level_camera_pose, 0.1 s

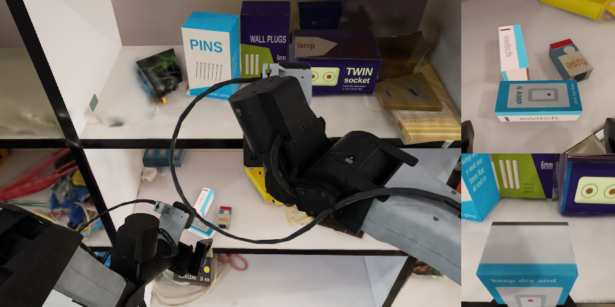R 58 376 434, 2 39 92, 100 0 -3, 25. L -110 692 451, 42 50 76, 87 0 -49, 92. Camera 728, -2 71 70, 100 3 0
R515594359502539592600500497025 L473673363542550576587500451092

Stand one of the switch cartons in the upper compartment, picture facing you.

R513597364502538593600502497000 L475674368542547578588501452092
